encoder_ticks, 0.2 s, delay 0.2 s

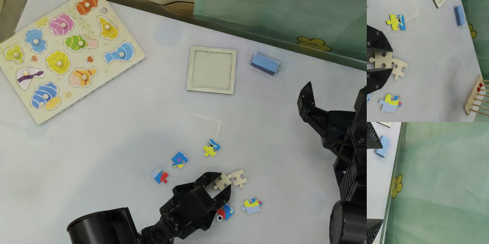R joints 11 -8 3 -100 -4 28 6, 477 -220 157, 80 12 -59, 16 -99 0, 103. L joints 4 19 -60 -74 15 0 19, 240 -52 24, 60 -46 -65, -61 -79 0, 27. Camera 168 13 1033, 18 4 -98, 24 -97 0
2168,1954,2087,913,2004,2369,2117,103,2099,2260,1367,1204,2223,2053,2265,27

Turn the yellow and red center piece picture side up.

2168,1954,2087,913,2004,2369,2117,103,2117,2306,1368,1085,2231,2115,2286,12
